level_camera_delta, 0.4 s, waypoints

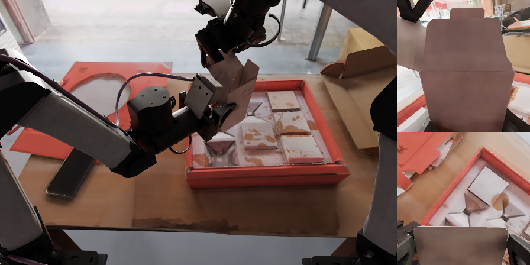R 39 298 506, -30 87 38, 78 0 62, 80. L 45 382 456, 78 2 62, 61 17 -77, 42. Camera 579, -2 73 69, 100 3 0

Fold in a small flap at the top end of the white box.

R500500500500500500509 L500500500500500500495
